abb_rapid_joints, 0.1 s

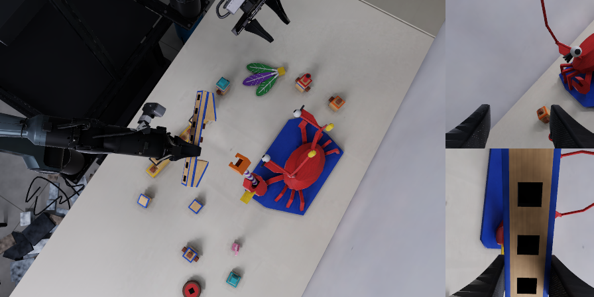R joints 35 71 -38 5 4 -77, 306 -105 234, 72 46 -52, 57 2 82, 31. L joints -10 51 -24 8 -11 36, 316 250 269, 96 -17 -22, -27 -68 -68, 52. Camera 453 -195 964, -12 18 -98, 84 55 0
T_ROB_R: MoveAbsJ [35.3,71.1,-38.1,5.2,3.9,-76.7], vmax, fine, tool0;
T_ROB_R: g_MoveTo 31.2;
T_ROB_L: MoveAbsJ [-10.3,51.2,-24.0,8.1,-11.2,36.1], vmax, fine, tool0;
T_ROB_L: g_MoveTo 51.7;

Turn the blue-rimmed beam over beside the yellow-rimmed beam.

T_ROB_R: MoveAbsJ [33.4,76.3,-34.9,-18.6,-14.1,-61.2], vmax, fine, tool0;
T_ROB_R: g_MoveTo 0.0;
T_ROB_L: MoveAbsJ [-10.6,54.3,-22.3,20.0,-21.8,33.7], vmax, fine, tool0;
T_ROB_L: g_MoveTo 51.4;
